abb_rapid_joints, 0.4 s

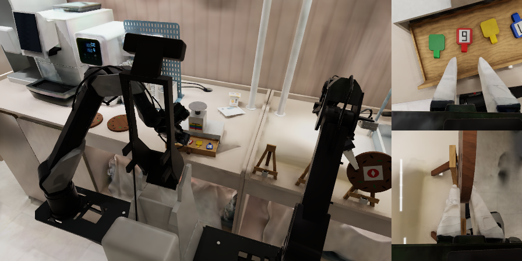R joints -8 137 -114 78 -43 82, 350 -499 127, -25 -63 -74, -96 5 28, 11. L joints -39 125 -55 -19 17 -20, 380 88 45, 59 -13 -79, -21 -98 0, 31. Camera -317 -201 652, 76 26 -59, 32 -95 0
T_ROB_R: MoveAbsJ [-7.8,137.1,-114.2,77.8,-43.1,82.3], vmax, fine, tool0;
T_ROB_R: g_MoveTo 11.0;
T_ROB_L: MoveAbsJ [-38.6,125.2,-55.0,-19.1,17.1,-20.3], vmax, fine, tool0;
T_ROB_L: g_MoveTo 31.2;

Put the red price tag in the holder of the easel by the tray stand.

T_ROB_R: MoveAbsJ [-7.8,140.1,-114.5,78.1,-43.3,82.4], vmax, fine, tool0;
T_ROB_R: g_MoveTo 0.0;
T_ROB_L: MoveAbsJ [-37.0,131.1,-59.1,-21.3,16.2,-19.1], vmax, fine, tool0;
T_ROB_L: g_MoveTo 24.5;
